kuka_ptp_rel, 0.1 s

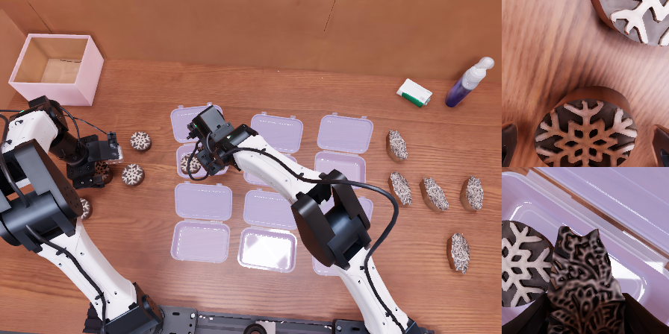R joints 45 143 116 -37 -3 -1, 408 166 34, 28 34 -90, 73 -68 -3, 43. L joints 34 127 93 -57 5 103, 349 468 29, 3 -8 -100, -93 -36 0, 86. Camera 44 42 803, 41 2 -91, 8 -100 1

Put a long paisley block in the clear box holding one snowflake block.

R: PTP_REL {A1 0.02, A2 -0.08, A3 -0.08, A4 0.07, A5 0.08, A6 0.01}
R: GRIP(0.0)
L: PTP_REL {A1 0.04, A2 0.05, A3 0.14, A4 -0.10, A5 0.06, A6 0.04}
L: GRIP(82.4)
